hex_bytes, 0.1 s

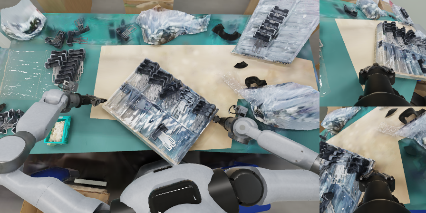R 289 1113 276, -20 90 38, 92 31 -26, 0. L -296 1111 378, 57 78 26, 77 -40 -50, 0. Camera 1148, 0 96 29, 100 0 0

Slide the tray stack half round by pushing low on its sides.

88581082E8158497A8FFF7918577E58448047CAFE8
